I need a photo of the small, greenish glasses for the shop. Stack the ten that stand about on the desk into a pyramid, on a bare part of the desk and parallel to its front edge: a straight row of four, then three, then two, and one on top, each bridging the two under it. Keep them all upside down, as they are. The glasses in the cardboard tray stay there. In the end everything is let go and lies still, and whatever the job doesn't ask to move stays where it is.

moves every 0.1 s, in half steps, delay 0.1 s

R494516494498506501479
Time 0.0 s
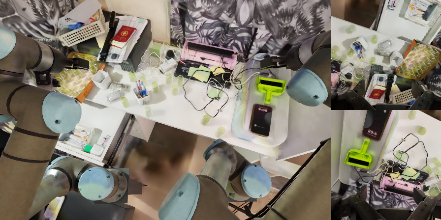C564 R599629356501588548400502499088 L417625357501586551400500502087

R489532488497512499479
R478568473491530500480
R472590463487544501500
R466608457484560504500
R466606457484564504500
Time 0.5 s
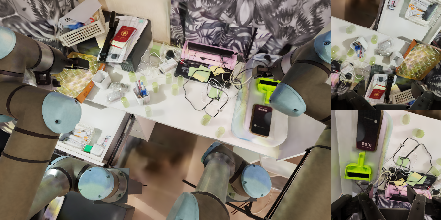C564 R594644350511591539403502523067 L417625357501586551400500502087

R466604460483570507500
R467604459481574511500
R468602460483576514500
R467600459484578516500
R466600460487576517500
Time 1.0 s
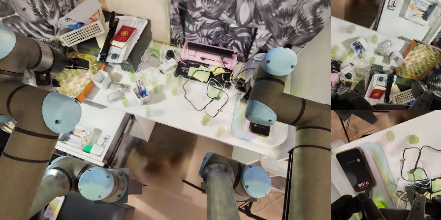C564 R587665342519596520427501568067 L417625357501586551400500502087

R467600461487578517500
R467602461490574519500
R464602461493574520500
R461606460497570520500
R461608460499570519500
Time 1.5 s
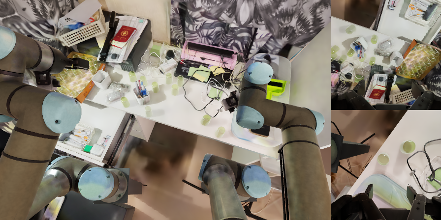C564 R579688333511599502477500597067 L417625357501586551400500502087

R464604461500558516500
R466598464501550513500
R475570475500528509500
R481550483501518506500
R492520493
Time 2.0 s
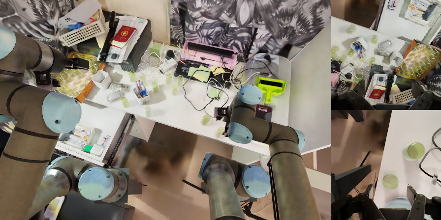C564 R572709325500600500516500599067 L417625357501586551400500502087

R496510498
hold
hold
R500518504
R500536509
R500564509
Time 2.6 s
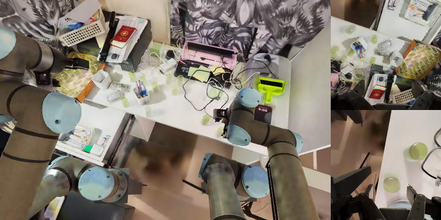C564 R572713325500600500518500598067 L417625357501586551400500502087

R500574509
R500562504500498500493
R499542503500498500493
R500516500500500500460
R499508498500500500460
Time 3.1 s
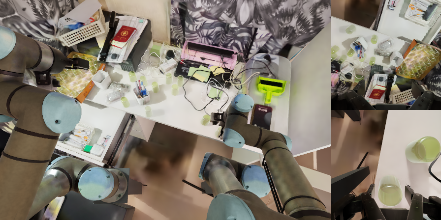C564 R572725326500600500517500599059 L417625357501586551400500502087

R500498500500500500460
R500500500500500500460
R500500500500500500460
R500500500500500500460
R491480500
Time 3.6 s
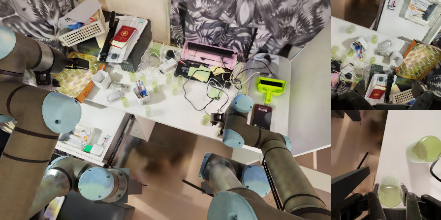C564 R572725326500600500517500599043 L417625357501586551400500502087

R481462499
R435442503
R395440505502502499490
R356460517502506499490
R349484526500512500490
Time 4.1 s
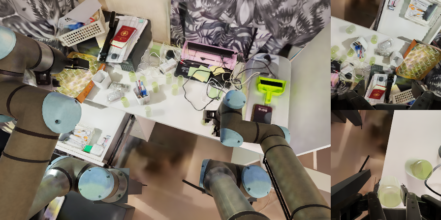C564 R559716326500600500518500598043 L417625357501586551400500502087

R354502555500516500490
R364502580500516500490
R379506608500516500490
R387508617500516500490
R406508613500512500490
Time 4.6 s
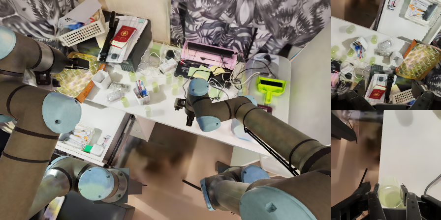C564 R528715342500600500529500596043 L417625357501586551400500502087

R417508600500510500490
R447516565
R466526538
R489520513
R493508508
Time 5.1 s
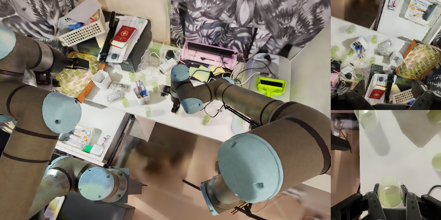C564 R514720359500600500534500594043 L417625357501586551400500502087

hold
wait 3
R500514500
R500528500
R500534500
R499526498
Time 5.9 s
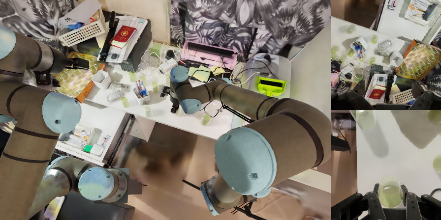C564 R514723359500600500534500594043 L417625357501586551400500502087

R499514498500500500524
R501508497500500500524
R502502499500500500524
R502502499498500501518
hold
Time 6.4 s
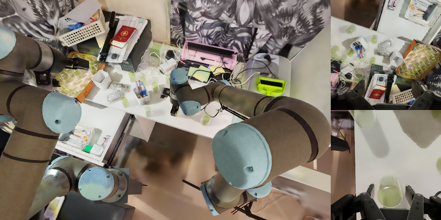C564 R514725359500600500534500594065 L417625357501586551400500502087

hold
hold
hold
R506484499
R511468496
R539444487502482499500
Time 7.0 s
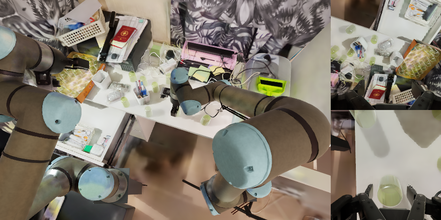C564 R514723359500600499534501594067 L417625357501586551400500502087

R562436479502464499500
R584446470502436499500
R588466469500422500500
R588484469500410500500
R583488469500408500500
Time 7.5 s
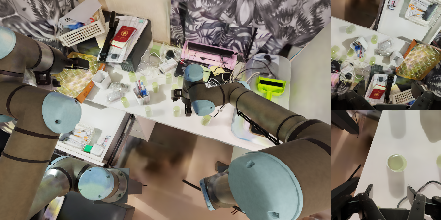C564 R531713353500600500488500599067 L417625357501586551400500502087

R583492469499408498500
R587494467499410498500
R586498470499422498500
R582498470500434500500
R561498477500460500500
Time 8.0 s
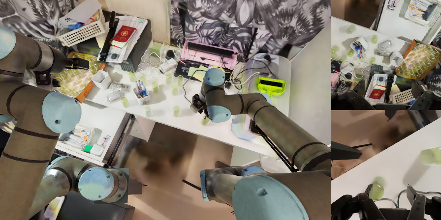C564 R548712347500600500433500574067 L417625357501586551400500502087

R545498482500478500500
R520500491500494500500
R510500497
hold
hold
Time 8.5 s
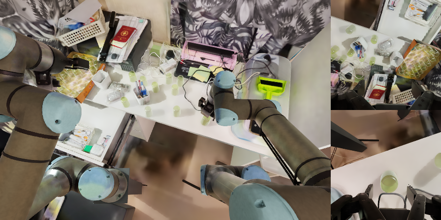C564 R555712344500600500423500564067 L417625357501586551400500502087

R499518498
R499536498
R500560496
R501570497
R501560497500500500493
R499542498500500500493
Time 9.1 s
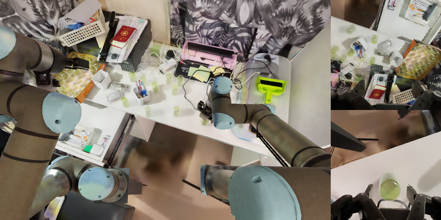C564 R555723344500600500423500564067 L417625357501586551400500502087

R500516500500500500460
R499506498498500501460
R502500499500500500460
R500498500500500500460
R500496500500500500460
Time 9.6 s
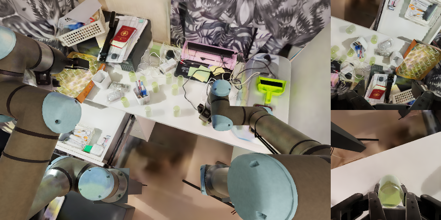C564 R555724344500600500423500564041 L417625357501586551400500502087

R501498502500500500460
R501496497500500500460
hold
hold
hold
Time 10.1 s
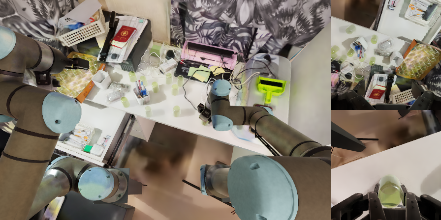C564 R555724344500600500423500564041 L417625357501586551400500502087

hold
R491482500
R481464499
R458454510500534500490
R443458516500568500490
R431472525500600500490
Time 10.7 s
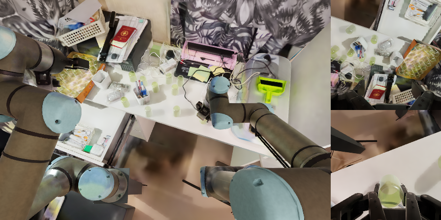C564 R549718345500600500436500577041 L417625357501586551400500502087

R433484524500606500490
R432496527500610500490
R433498529500610500490
R433504529500596500490
R436506529501582502490
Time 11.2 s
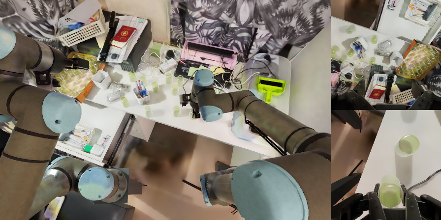C564 R534716351501600500514500599041 L417625357501586551400500502087

R450516521501546502490
R465524515501522502490
R482520505
R490510503
hold
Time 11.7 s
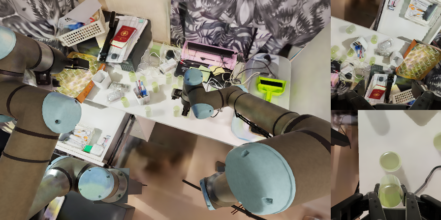C564 R527719354500600500534500594041 L417625357501586551400500502087

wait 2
R498514501
R499528503
R500532500
R500526500
R501514497499498498526
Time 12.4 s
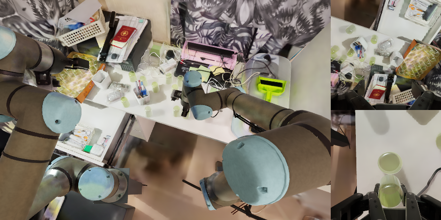C564 R527723354500600501534499594041 L417625357501586551400500502087

R500510500499498498526
R502502499499498498526
R503502501500500500519
R502500499500500500506
hold
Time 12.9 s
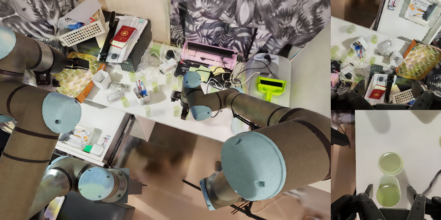C564 R527725354500600500534500594067 L417625357501586551400500502087

hold
hold
hold
R506480499 L505516504498496501479
R510462497 L507532508497490499479
R532422496499488498500 L516572516490474499479
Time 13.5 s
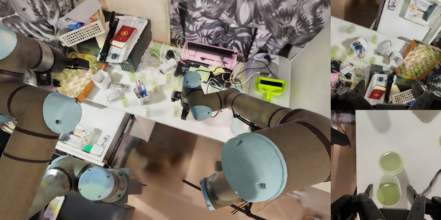C564 R528722354500600500534500594067 L417628358499586551400500499072

R550398495497476495500 L522598522487460498494
R570382497499458489500 L528618525480446497500
R576388500498450488500 L525616525480440497500
R582396502498440485500 L525614525478436494500
R583398504500438484500 L527612524479434491500
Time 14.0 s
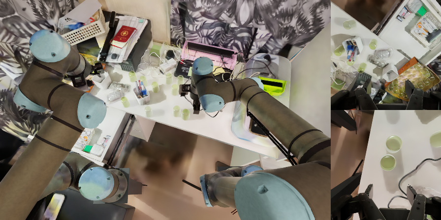C564 R542698353507600499504501600067 L423651363484592536408500461066

R580402503504432482500 L526610522480432486500
R580404503504432482500 L525610520480430486500
R578406504505428481500 L524608523484428484500
R578408504506428483500 L526608522483428482500
R578408504509428483500 L528606525488430479500
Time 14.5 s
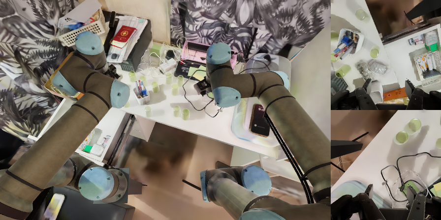C564 R559677354519598510451501587067 L429676368483598512442500418066

R578408504512428484500 L527610524488432479500
R577406507514428485500 L528614525493436479500
R576408505514428488500 L530618524494438481500
R576408505513432490500 L527610524497448483500
R578406504516432491500 L526604522497456486500
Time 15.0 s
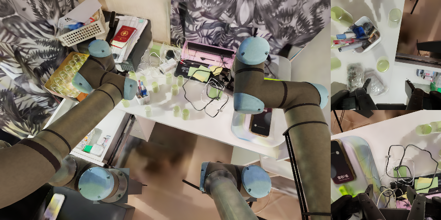C564 R577656355518594530412501548067 L435701374496600501489500401066

R579400506517436493500 L518576515500474491500
R581398505516438496500 L513554511500486496500
R576402505512450498500 L505522504
R573410502511458499500 L503512501
R552434503506474499500
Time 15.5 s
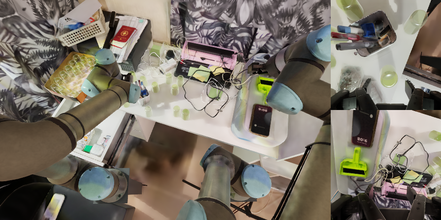C564 R594634356504589546400502506067 L438712376500600500501500400066

R536454503504484500500
R515482503
R507492501
hold
hold
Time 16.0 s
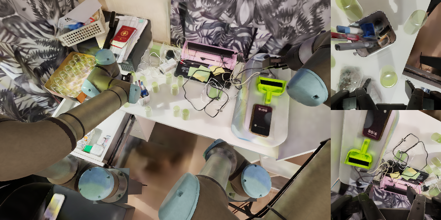C564 R599628356501588548400502499067 L438712376500600500501500400066

hold
L498518501
L497538499
L496562498
L496570498
L497558499498500501493
L497540499498500501493
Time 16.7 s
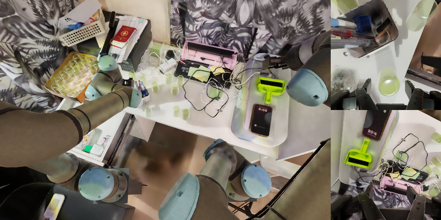C564 R599628356501588548400502499067 L438724376500600500501500400066

L498516501500500500460
L498506501500500500460
L498498501500500500460
L500498500500500500460
L500500500500500500460
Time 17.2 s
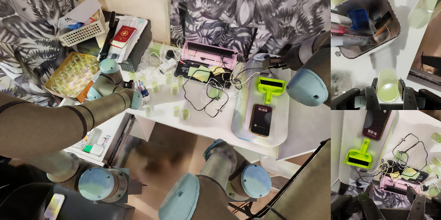C564 R599628356501588548400502499067 L437726376500600500501500400041

L500500500500500500460
L500498500500500500460
hold
L504478495
L509458492
L524410482502506499490
